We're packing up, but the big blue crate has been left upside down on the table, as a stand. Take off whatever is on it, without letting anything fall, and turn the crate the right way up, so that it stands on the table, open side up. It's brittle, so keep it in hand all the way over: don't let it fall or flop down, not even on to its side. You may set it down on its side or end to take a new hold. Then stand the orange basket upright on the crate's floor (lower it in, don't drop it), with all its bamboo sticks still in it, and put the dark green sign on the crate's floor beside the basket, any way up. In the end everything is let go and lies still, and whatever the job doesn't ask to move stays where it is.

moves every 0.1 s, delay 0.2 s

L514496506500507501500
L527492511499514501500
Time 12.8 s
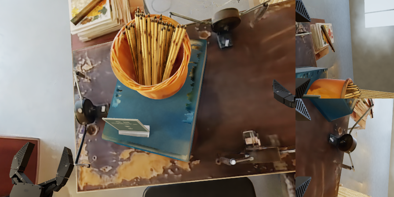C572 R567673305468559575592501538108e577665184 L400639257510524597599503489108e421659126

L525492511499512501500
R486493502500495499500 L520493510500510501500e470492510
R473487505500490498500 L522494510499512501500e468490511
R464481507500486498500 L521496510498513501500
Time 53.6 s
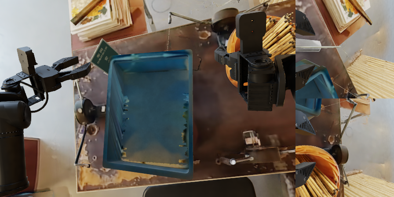C572 R529659321495576565600500508059e602615236 L402674327545567559587483453063e387630207

R501528503 L509517512500499500500
R500529507 L508519515500498500500
R501526503 L511516511
R500522502499501500500 L507512509
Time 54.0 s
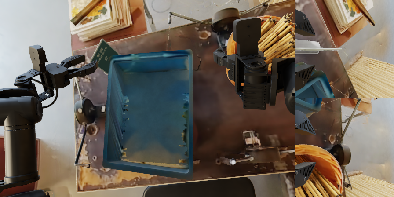C572 R529669324495576565600500508059e601618235 L406682332545567559587483454063e392631212

R500520505 L504511511501498500500
R500517502 L506509507
R500508499499500500460 L502504503500500500460
R499501500500500500460 L499500501500500500460
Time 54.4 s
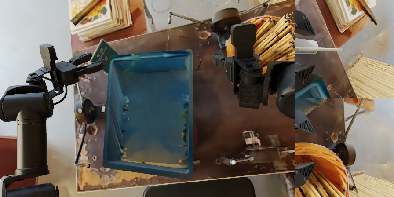C572 R529678325495576564600500507059e599621235 L409688336544567560588482455063e397632216

R499501500500500500460 L501498501500500500460
R500501500500500500468 L501498501500500500463
R499501500500500500480 L501498501500500500475
R499501499500500501483 L501498501500500500487
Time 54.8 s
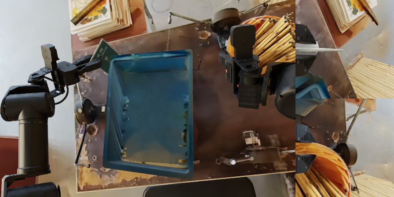C572 R529679325496576564600500507020e599621235 L409689336544567560588482456020e397632216

R499501499500500501483
R499501499500500500483
hold
R499493500500500496490 L500491501
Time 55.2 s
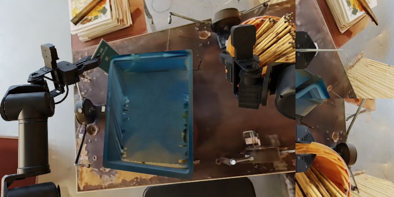C572 R529679325495576564600500507019e599621235 L409688336544567560588482456004e397632217

R500485500500500492490 L500483501
R499478502501500490490 L499478501
R499474504502500490485 L498477501
R499480504502500494486 L498486501
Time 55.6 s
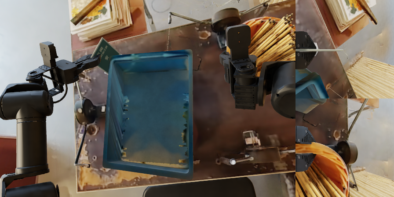C572 R530677324501577563600493507016e597621237 L409685336544567559588482455004e397631217

R500486506502500498486 L498493501
R502493504 L498499500
R502493504 L498499500
R501493504
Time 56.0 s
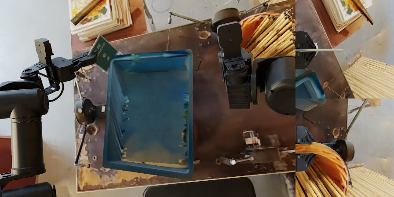C572 R529673324506577564599486508016e595619239 L409681336544567560588482455004e396630216

R501493504
R501494503
R501496503
R500497502
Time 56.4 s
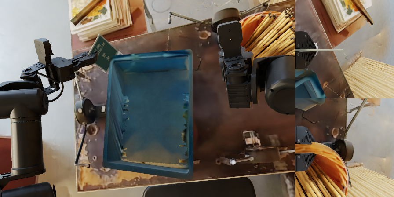C572 R529672324506576564599486507016e595619239 L409680336544567560588482455004e396630216

R500498501
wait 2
R495489494500496500490
R489479487500492500490
R484471483501490501490
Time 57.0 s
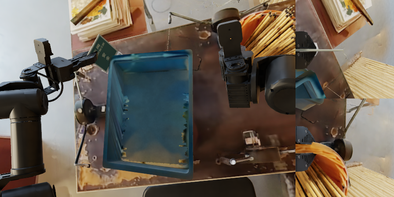C572 R529671324506576564599485508016e595618239 L409680336544567560588482456004e395630216

R483469483502489501490
R485473484501490501490
R483474484501489501490
R481473483501488500490
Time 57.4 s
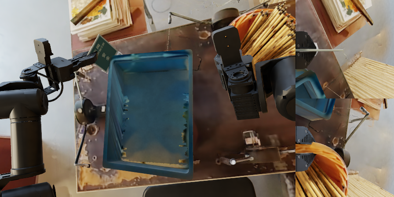C572 R523662317497576565596485522016e598615239 L409680336544567560588482456004e395630216

R480473482501489500490
R479474483501489501490
R478475482501488501490
R477476482501488501490
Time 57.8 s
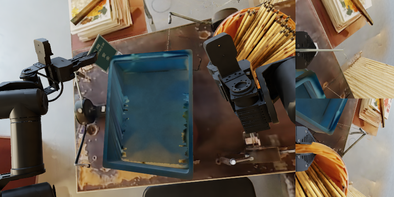C572 R516653309487576563592485537016e599611240 L409680336544567560588482456004e395630216

R476477482501488501490
R473478481500487501490e495485507
R473479481500488501490e494485507
R473483481501488500490 L498492500500501500497
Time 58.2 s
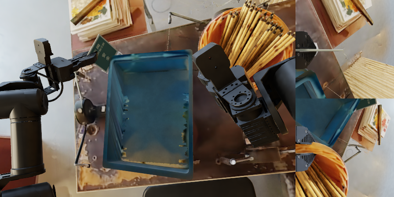C572 R507645301476576560584485552016e598607241 L409680336544567560588482456004e395630216

R471488479500487499490 L496483501500503500497
R471489479500487500490 L493478503501503501497
R470490480500487500490 L493474503501504501497
R470491480500487500490 L494470501500506501497
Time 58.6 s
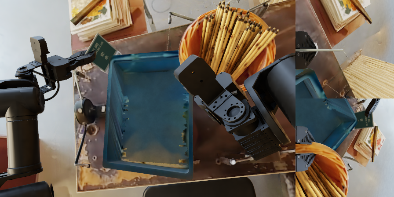C572 R497638294466575556574485565016e594603244 L408676336546567559586482453004e395628217

R469490481499488500490 L493467502501506501497
R470492482499488500490 L496466501501506501497
R468493481500488500490 L498466498500507501497
R469496481500488500490 L500466498500508501497
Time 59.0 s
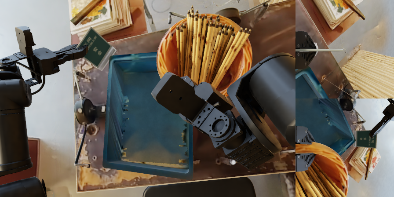C572 R485635285457576549561485577016e588601248 L406664336550567555582482446004e394620220

R469497481500488500490 L505468495501509501497
R469499480500488500490 L512470491501511500497
R469499480500488500490 L514472489501511500497
R471503479499488500490 L517478487500511501497
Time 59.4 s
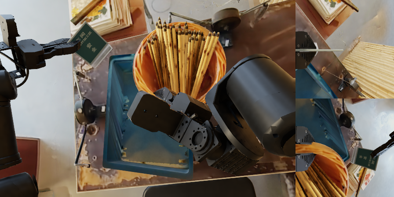C572 R474633277449576541547484587016e581600251 L408651334557567548575482436004e394613223

R471506478499489501490 L523484483500512501497
R472507478499489501490 L526487483501511501497
R475511476499490501490 L527492482501511501497
R477515476500491501490 L530497479500512501497
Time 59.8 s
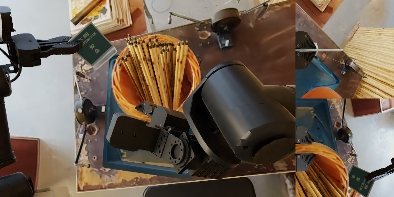C572 R462635269444576532532484593016e573601253 L416643328564567539564482425004e393610223

R479517475499491500490 L529499480499512500497
R484523475499493500490 L529504481499512500497
R489530477499495500490 L530509482500512501497
R492534476498495500490 L531511482500511500497
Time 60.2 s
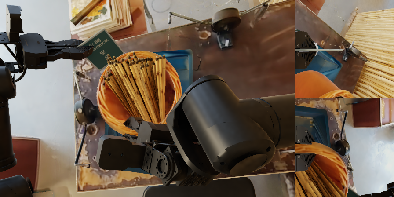C572 R454640260439575526521484596016e567606254 L426640321569567528551483416004e392612222

R494534475498496500490 L529517484500511500497
R496535477498497500490 L527523485500510500497
R497535478498497499490 L526525487500509500497
R498535478498497499490 L523528488500509500497
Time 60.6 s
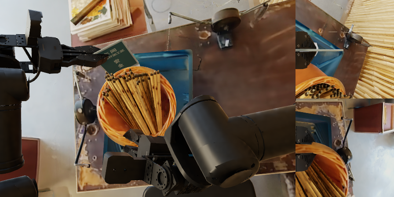C572 R452652253438575523516483597016e565615252 L437645315572567518538483409004e393616221

R497534478 L522531490499508500497
R497532478498498500490 L518532491499507501497
R498529482 L513534493499505501497
R499526487 L510536494499503500497e505510499
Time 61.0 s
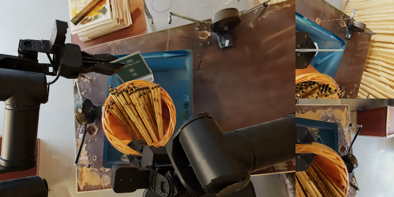C572 R451664247438575522514483598016e566623249 L446655311574567510528483405004e396621222

R500524490 L508536495499502500497e505510499
R500520491 L503537496
R500517493 L502539499
R500513494 L502534499
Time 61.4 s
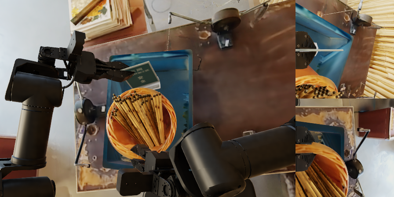C572 R451673245438575521513484598016e567629246 L450667309574567506523483404004e398625221

R500508494 L501531498
R500504494 L501531499
R501504494 L501529499
R501504494 L501523499
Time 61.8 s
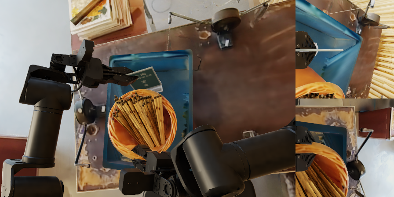C572 R450676245437575521514484598016e567630245 L450680309574567506523483404004e402628222

R500504494499498500536 L501512500500500500540
R500504494499498500536 L501505499500500500540
R501505493498499499531 L502503499500500500540
R502504495498499499513 L502503499500500500527
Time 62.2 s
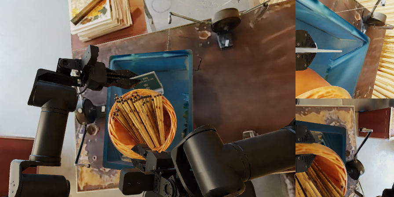C572 R450676245437575521513483598028e568630245 L450686309574567506523483404018e404630223

R501503499 L501502499500500500514
R501502500e499505498 L501502499500500500507
Re498505498
R498498501
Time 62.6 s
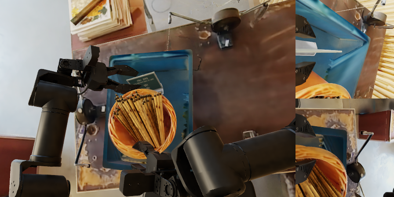C572 R451677243437576519512485598050e568630245 L450687309574567506523483404052e404630223

R498497502
R499497502
R502484501 L494488500
R505472499 L487476500
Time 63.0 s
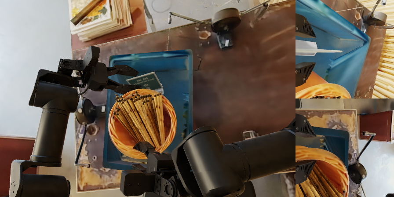C572 R451678243438576519512485598050e568631245 L450687309574567506523483404053e404630222

R505457500 L480463501
R506451499 L479456501
R506446500 L477453501
R507445500 L476452501
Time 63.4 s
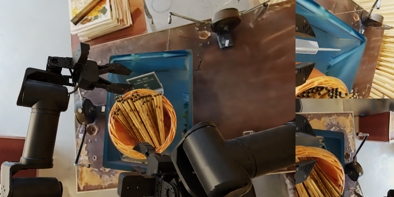C572 R453666242438576518512487598050e567626247 L444678308574567506524482405053e400627221

R503465502 L486470502
R500486504 L496488502
L502499499
hold
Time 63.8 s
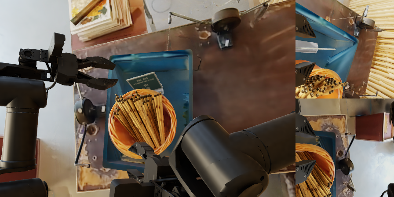C572 R455650241437576519512485598050e566616252 L437663308574567507524483404053e395622220

hold
hold
hold
hold
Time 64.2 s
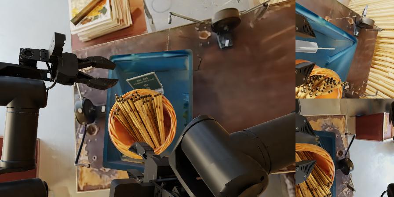C572 R455650241437576519512485598050e566616252 L437663308574567506524483404053e395622220

hold
hold
hold
hold
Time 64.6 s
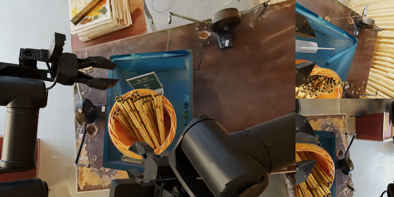C572 R455650241437576519512485598050e566616252 L437663308574567506523483404053e395622220

hold
hold
hold
hold
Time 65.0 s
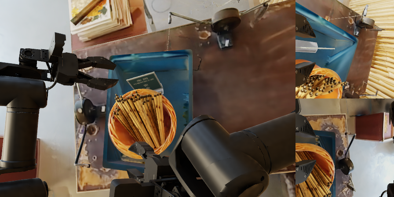C572 R455650242437576519512485598050e566616252 L437663308574567506523483404053e395622220

hold
hold
hold
hold
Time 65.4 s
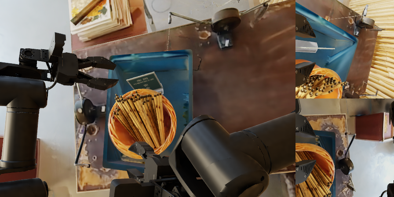C572 R455650242437576519512485598050e566616252 L437663308574567506523483404053e395622220

done
